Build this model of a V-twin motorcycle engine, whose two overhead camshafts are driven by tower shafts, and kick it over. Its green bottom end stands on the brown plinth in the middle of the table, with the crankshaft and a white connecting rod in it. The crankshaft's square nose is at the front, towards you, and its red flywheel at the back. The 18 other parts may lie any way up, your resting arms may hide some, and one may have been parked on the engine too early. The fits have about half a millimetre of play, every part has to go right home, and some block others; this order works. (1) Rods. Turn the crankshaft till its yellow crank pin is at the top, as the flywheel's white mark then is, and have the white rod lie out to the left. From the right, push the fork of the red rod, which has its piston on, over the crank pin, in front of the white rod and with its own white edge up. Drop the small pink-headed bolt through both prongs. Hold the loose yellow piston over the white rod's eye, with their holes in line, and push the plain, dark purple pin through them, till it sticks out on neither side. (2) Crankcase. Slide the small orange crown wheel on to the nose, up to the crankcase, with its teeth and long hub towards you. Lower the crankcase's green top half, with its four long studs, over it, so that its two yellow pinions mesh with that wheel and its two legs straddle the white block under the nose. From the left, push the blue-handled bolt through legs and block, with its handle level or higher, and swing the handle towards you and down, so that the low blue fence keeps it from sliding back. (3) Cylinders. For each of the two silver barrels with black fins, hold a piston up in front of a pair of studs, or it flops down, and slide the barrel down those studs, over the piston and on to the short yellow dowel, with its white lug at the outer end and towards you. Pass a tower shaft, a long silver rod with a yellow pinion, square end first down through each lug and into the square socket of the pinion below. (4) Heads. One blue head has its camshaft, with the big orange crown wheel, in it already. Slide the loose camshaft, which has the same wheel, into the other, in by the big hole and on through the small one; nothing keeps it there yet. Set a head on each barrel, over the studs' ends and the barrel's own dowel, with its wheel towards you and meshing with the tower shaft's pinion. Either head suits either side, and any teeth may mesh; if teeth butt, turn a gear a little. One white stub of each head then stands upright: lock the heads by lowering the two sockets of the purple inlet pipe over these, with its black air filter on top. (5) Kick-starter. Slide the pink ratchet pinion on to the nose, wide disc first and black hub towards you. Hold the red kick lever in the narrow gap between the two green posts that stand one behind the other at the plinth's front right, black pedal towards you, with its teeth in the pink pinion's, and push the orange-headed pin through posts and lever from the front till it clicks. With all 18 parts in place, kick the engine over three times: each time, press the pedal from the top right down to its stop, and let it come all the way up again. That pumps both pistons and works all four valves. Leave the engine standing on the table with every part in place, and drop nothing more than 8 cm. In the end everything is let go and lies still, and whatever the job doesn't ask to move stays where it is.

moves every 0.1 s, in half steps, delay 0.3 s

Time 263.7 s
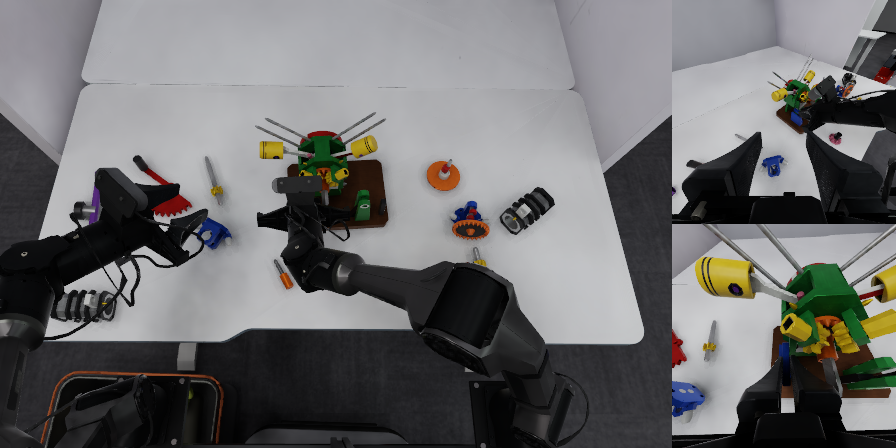C567 R488692345492562578600502509009 L449654324558549565575500434057

R502500500500500500515
R500500500500500500511
R494504498
R492504496
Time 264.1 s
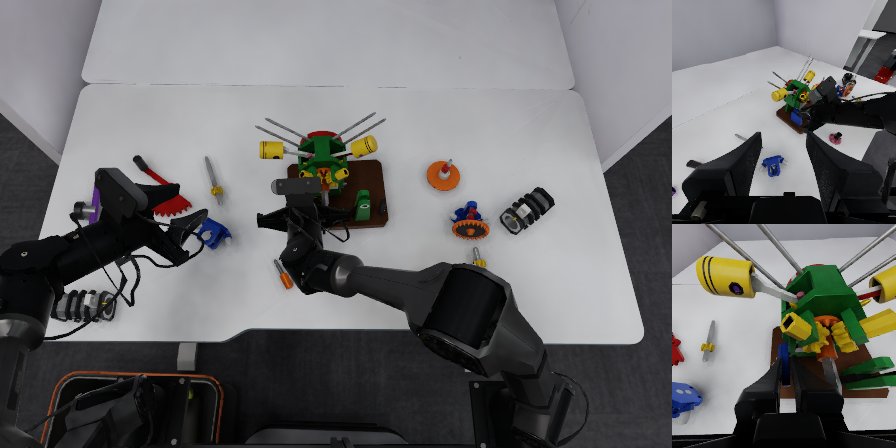C567 R489692345495560580600500507022 L449654324558549565575500434057

R492504496
R494504498
R494502498
R496502498
hold
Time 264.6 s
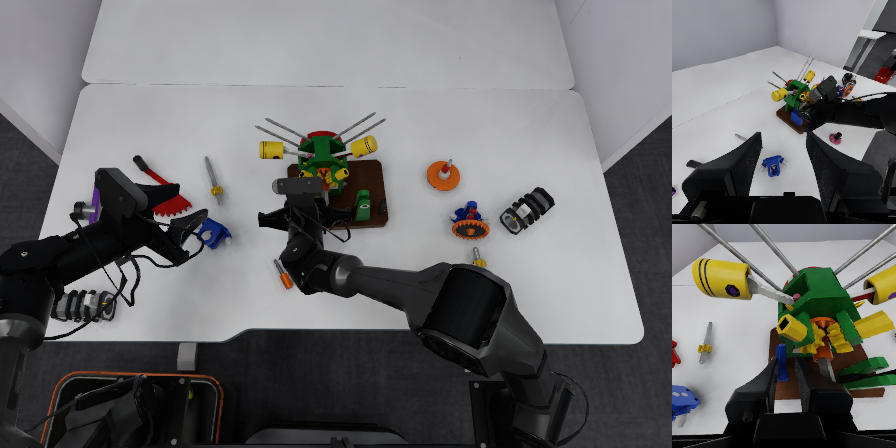C567 R489692345494561579600500507022 L449654324558549565575500434057

hold
hold
R503488484 L486518491497506514500
R504476468 L469534481491510530500
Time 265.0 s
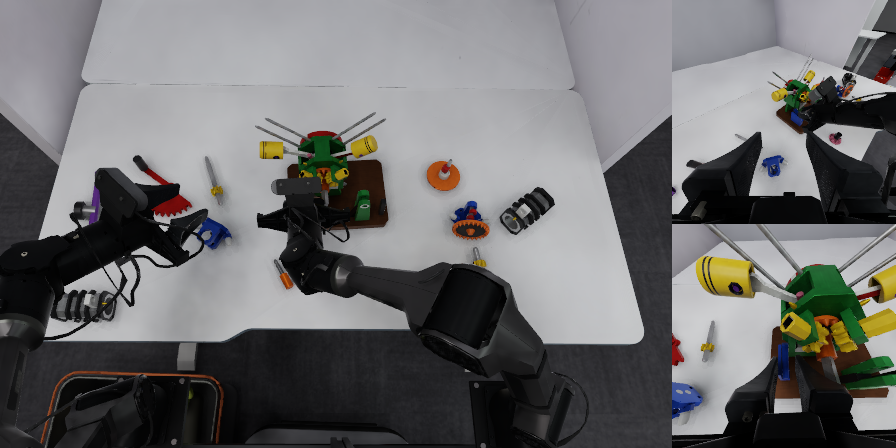C567 R489692345493561579600501508022 L449654324558549565575500434057

R502456460494498500500 L459546472488512543500
R502440458486498499500 L453548470486514547500
R514428465478492495500 L453544470486514543500
R525420473472486493500 L451538472488512541500
R523428481474484495500 L461528478492510532500
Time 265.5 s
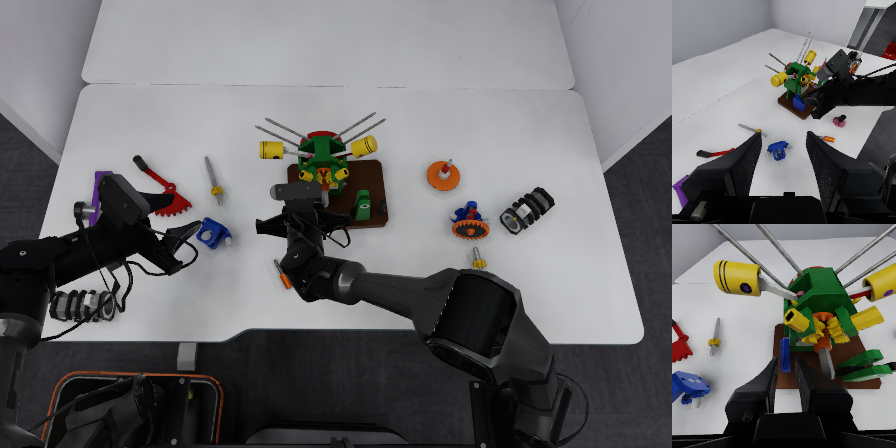C567 R488688339491563577599501510022 L444661320551563559570509429057

R538436494478484497500 L465524480491508528521
R552442503482482497500 L465522482491508526521
R562440507484480497500 L463522482491508528510
R548456506488484499500 L469514487495506522500
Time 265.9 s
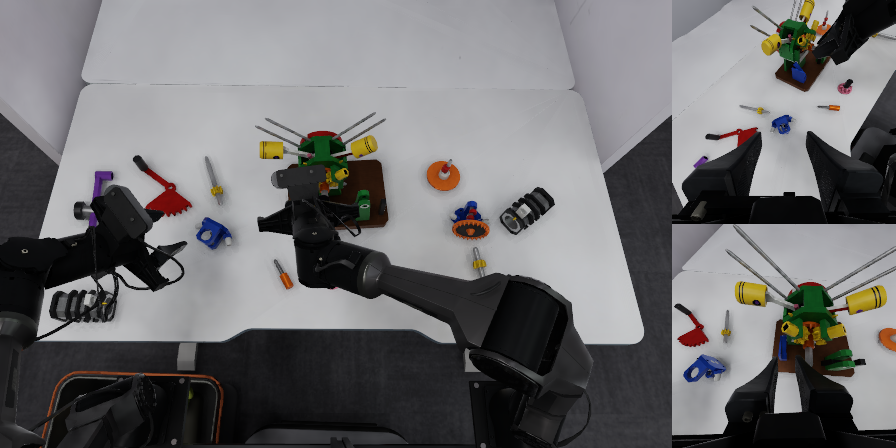C567 R492676336488574567598500518022 L438667316542575551562517423067

R548462502494482500537 L469516485495506522500
R556464499496480502537 L465520484493506524500
R564458499498478502522 L459524482491506528500
R550462500500482504500 L467518486493506522500
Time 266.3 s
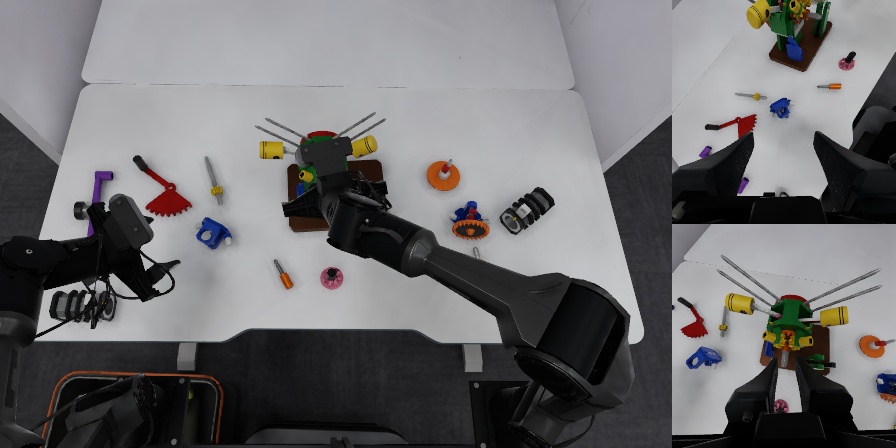C567 R502668337485578560597499526037 L433671312535582545555520419077

R550466490504482506500 L467520486493506522500
R555470481506478508500 L465522486493506522500
R565466477508476508500 L461528482491506524500
R549470484508480508500 L471524485493506520500
